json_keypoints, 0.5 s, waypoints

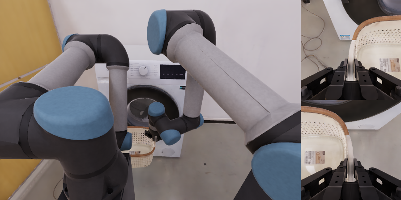R 421 108 450, 28 0 -96, 0 -100 0, 11. L 421 400 450, 43 1 -90, 1 -100 0, 11. Camera -211 109 1114, 85 4 -52, 5 -100 0
{"right": {"points": [388.3, 108.1, 565.0, 421.4, 123.3, 449.6, 421.5, 92.6, 449.7]}, "left": {"points": [368.9, 398.9, 558.0, 421.0, 383.8, 449.8, 420.7, 415.2, 449.8]}}

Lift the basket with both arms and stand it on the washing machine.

{"right": {"points": [379.4, 94.6, 757.3, 412.5, 104.5, 641.9, 412.6, 84.5, 642.0]}, "left": {"points": [361.3, 384.6, 750.5, 413.6, 375.0, 642.5, 413.5, 395.1, 642.5]}}
